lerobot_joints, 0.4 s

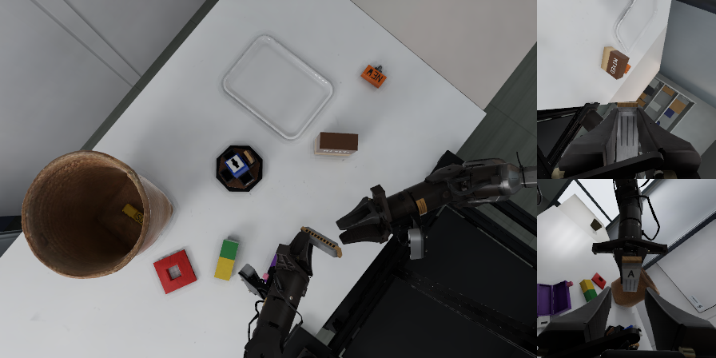R joints 49 66 -16 -24 -48 -33, 186 -13 262, 46 89 -3, 59 -28 75, 44. L joints -17 72 -46 -70 55 -25, 237 54 255, 21 -84 -50, 58 -31 76, 26. Camera 335 44 938, 5 -6 -100, -77 -64 0
{"right_j1.pos": 48.7, "right_j2.pos": 66.2, "right_j3.pos": -16.2, "right_j4.pos": -24.0, "right_j5.pos": -47.7, "right_j6.pos": -32.6, "right_grip.pos": 44, "left_j1.pos": -16.8, "left_j2.pos": 72.2, "left_j3.pos": -46.4, "left_j4.pos": -69.9, "left_j5.pos": 55.1, "left_j6.pos": -24.7, "left_grip.pos": 26}

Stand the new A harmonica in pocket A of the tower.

{"right_j1.pos": 49.0, "right_j2.pos": 66.0, "right_j3.pos": -17.1, "right_j4.pos": -23.2, "right_j5.pos": -48.6, "right_j6.pos": -33.0, "right_grip.pos": 44, "left_j1.pos": -16.8, "left_j2.pos": 72.2, "left_j3.pos": -46.4, "left_j4.pos": -70.0, "left_j5.pos": 55.1, "left_j6.pos": -24.7, "left_grip.pos": 0}
